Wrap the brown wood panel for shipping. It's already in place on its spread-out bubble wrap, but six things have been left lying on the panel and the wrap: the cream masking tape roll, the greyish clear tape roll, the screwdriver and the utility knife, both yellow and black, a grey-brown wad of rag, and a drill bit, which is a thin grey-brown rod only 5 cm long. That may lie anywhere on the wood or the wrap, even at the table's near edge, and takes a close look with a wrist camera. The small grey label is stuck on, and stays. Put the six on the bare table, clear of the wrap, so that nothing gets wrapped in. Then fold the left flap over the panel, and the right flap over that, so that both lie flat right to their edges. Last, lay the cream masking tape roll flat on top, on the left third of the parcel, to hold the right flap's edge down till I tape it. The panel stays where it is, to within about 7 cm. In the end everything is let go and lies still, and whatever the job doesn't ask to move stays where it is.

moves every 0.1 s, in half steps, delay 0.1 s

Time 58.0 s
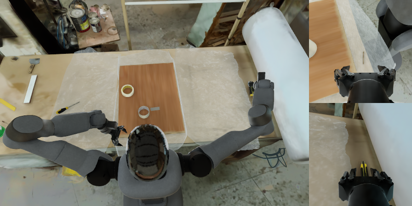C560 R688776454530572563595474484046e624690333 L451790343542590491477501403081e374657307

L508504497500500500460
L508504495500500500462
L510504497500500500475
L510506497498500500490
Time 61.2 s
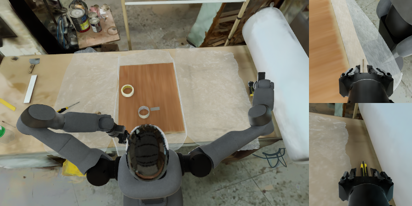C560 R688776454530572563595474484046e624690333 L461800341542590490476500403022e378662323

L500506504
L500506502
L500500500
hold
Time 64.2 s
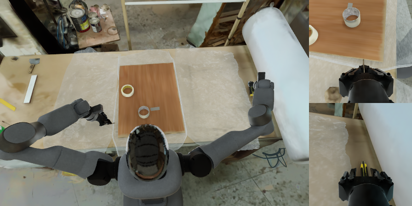C560 R688776454530572563595474484046e624690333 L421781372535593513530502405004e372655295

L237486554504424504497e478522442
L230488520504424502497e480524444
L230494484500426500497e480528448
L241498454500428500497e482532452
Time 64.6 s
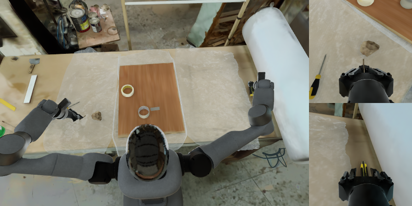C560 R688776454530572563595474484046e624690333 L363779378520593531579503439004e367660282

L257502429500432500497e483532455
L282506411498438500497e485532461
L307510401498442500496e484532467
L337512401500450500496e488530471
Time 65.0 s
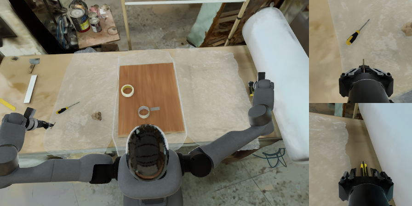C560 R688776454530572563595474484046e624690333 L323781363508593535597501475004e364666275

L367512408498460500496e490528477
L398508420498468500496e491524485
L424504442500476500496e495516488
L455502464500486500497e496510494
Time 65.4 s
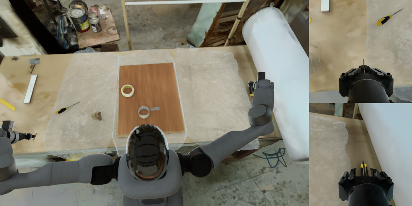C560 R688776454530572563595474484046e624690333 L299784346499594535600500502004e362671271

L481500487e498504498
L494498498
hold
hold
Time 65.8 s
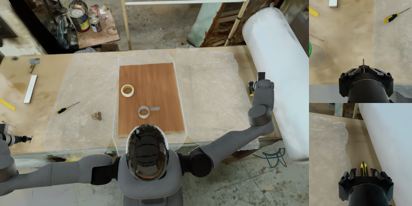C560 R688776454530572563595474484046e624690333 L295784343498594535600500506004e361673270

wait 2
L500526500
L500554500
L504570498
L500566500
L498542500
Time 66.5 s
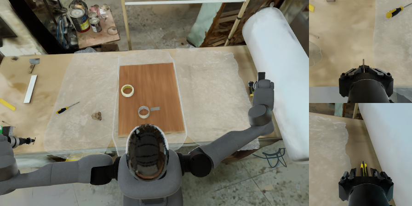C560 R688776454530572563595474484046e624690333 L296794343498594535600500506004e359677271

L498524500
L496510500
L498510500
L498504500500500502519
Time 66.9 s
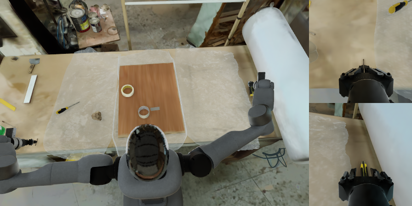C560 R688776454530572563595474484046e624690333 L295800343498594535600500506004e358680272

L498502500500500502518
L502500500500500500514
hold
hold
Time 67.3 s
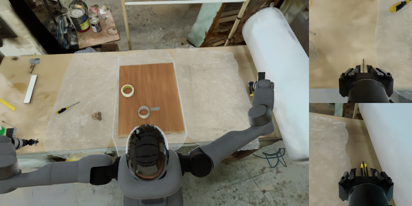C560 R688776454530572563595474484046e624690333 L295800343497594535600500507021e358680272

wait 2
L500488500
L500476500
L498446502500500500540
L500426502500500500540
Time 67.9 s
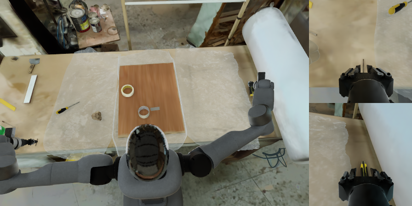C560 R688776454530572563595474484046e624690333 L295796342498594535600500507027e359678272

L498416502500500502540e522448502
L500420500500502500540e522450506
L502456500500502500538
L498488502500500500525
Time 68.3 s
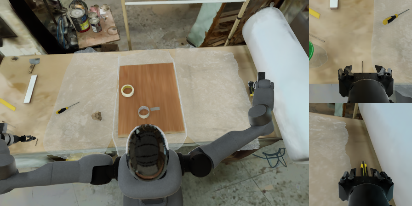C560 R688776454530572563595474484046e624690333 L295780342497594535600500506084e363670271

L502504500500500500510
hold
hold
hold
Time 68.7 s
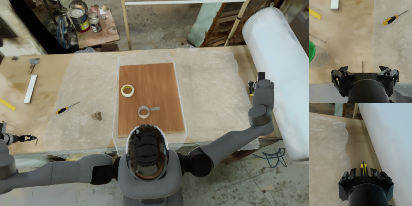C560 R688776454530572563595474484046e624690333 L295780342497594535600501506101e363669271

hold
L502496506e500500504
L506486521500504502500e502494506
L517474539502510504500e505486512
L530462558502514504500e511478517
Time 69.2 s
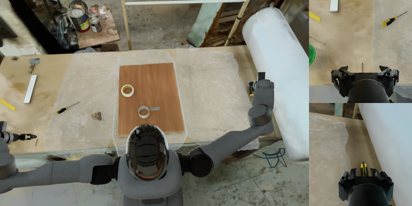C560 R688776454530572563595474484046e624690333 L296778345497593535600502504101e364668272

L542454577502518506500e512472523
L559448595503524508500e516466529
L578446608501528510500e519462536
L599448620501534510500e523462546
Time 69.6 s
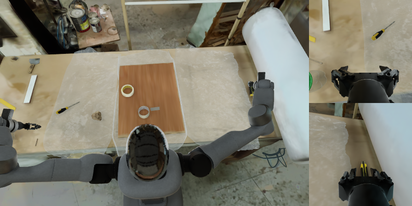C560 R688776454530572563595474484046e624690333 L305768363497593538599507490101e367662277

L623454628501538508500e524462554
L647464627499542508500e526466560
L673474625497548508500e529468566
L696488617495550508500e532472575
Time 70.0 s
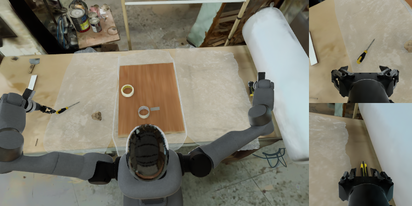C560 R688776454530572563595474484046e624690333 L332758389501592539592514463101e372654289

L715504603494552506500e534478581
L732520582492554503500e534486583
L742532561492556501500e534492585
L748540533490556499500e536498585
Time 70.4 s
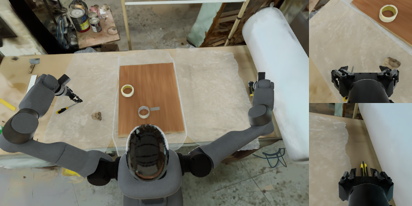C560 R688776454530572563595474484046e624690333 L376758410511594533571515431101e379650305

L744546509490554497500e536506583
L736548484490552495500e534512579
L719548463488550493500e533516573
L700542449490546493500e531520567
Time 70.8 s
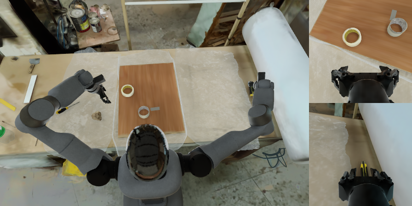C560 R688776454530572563595474484046e624690333 L425767411524595520539509409101e386651321

L675536443493540491500e528520558
L647530439492534493500e524520550
L617522445492528493500e519518540
L584514456494520496500e514514529
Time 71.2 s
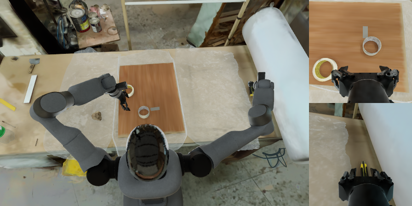C560 R688776454530572563595474484046e624690333 L460773401533594507513502401101e391654332

L546508473498510498500e507508515
L517504489e502504504
L502502496
hold
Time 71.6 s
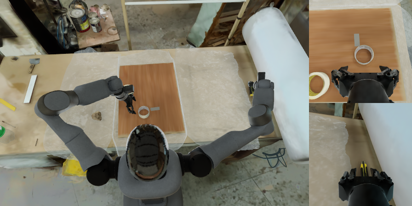C560 R688776454530572563595474484046e624690333 L468774396535594503507501400101e393656336

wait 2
L520514500
L538528499
L542538495
L536542497e540504533
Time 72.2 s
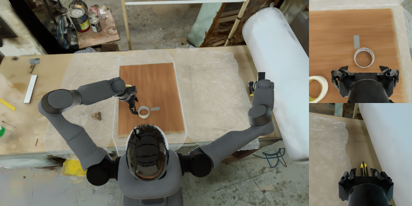C560 R688776454530572563595474484046e624690333 L474779396535594503507501400101e397658340

L528546498e540504531
L516548501
L512548503
L516548503
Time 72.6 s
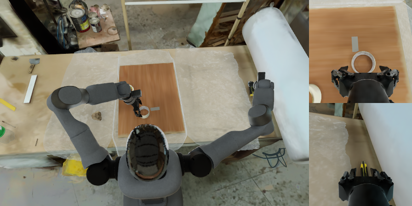C560 R688776454530572563595474484046e624690333 L479789396534594503507501400101e402660346

L514534503
L510520503
L506510504e515496507
L504506502e516494503
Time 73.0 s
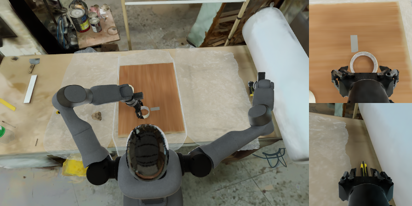C560 R688776454530572563595474484046e624690333 L481794396535594503507500400101e404663349

L498502504500500500460
L498500504500500500460
L498500504500500500460
L500500504500500500460
